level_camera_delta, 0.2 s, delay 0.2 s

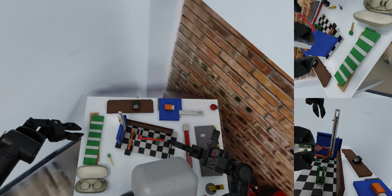R 135 1074 246, -83 34 43, 41 91 6, 12. L -297 1023 281, 57 80 19, -49 15 86, 26. Camera 1248, 2 91 41, 100 -2 0

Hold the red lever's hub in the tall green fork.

R503527514489507500488 L499500500500500500501
